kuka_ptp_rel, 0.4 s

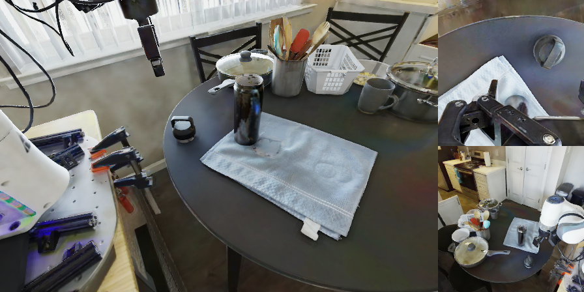R joints -1 -22 24 -164 5 145 32, 335 107 268, 4 -9 -99, 24 97 -8, 88. Camera 226 -408 482, 32 65 -69, 87 -49 -5

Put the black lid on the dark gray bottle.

PTP_REL {A1 -5.43, A2 12.03, A3 4.29, A4 2.20, A5 -7.89, A6 8.86, A7 12.35}
